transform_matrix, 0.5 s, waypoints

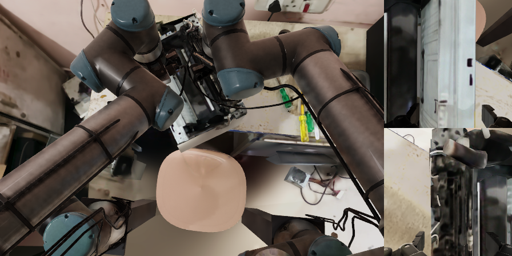R 464 -8 163, 0 -1 -100, -49 87 -1, 87. L 446 157 147, -2 -1 -100, -49 87 0, 88. Camera 146 15 893, 21 4 -98, 9 -100 -2
right matrix: -0.869 -0.495 0.005 0.464 -0.495 0.869 -0.006 -0.008 -0.001 -0.008 -1.000 0.163; gripper: 0.087
left matrix: -0.869 -0.494 -0.019 0.446 -0.494 0.870 -0.015 0.157 0.024 -0.004 -1.000 0.147; gripper: 0.088

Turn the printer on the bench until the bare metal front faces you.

right matrix: -0.866 -0.500 0.003 0.464 -0.500 0.866 -0.006 -0.008 0.000 -0.007 -1.000 0.161; gripper: 0.048
left matrix: -0.869 -0.494 -0.020 0.446 -0.494 0.870 -0.014 0.157 0.024 -0.003 -1.000 0.146; gripper: 0.048
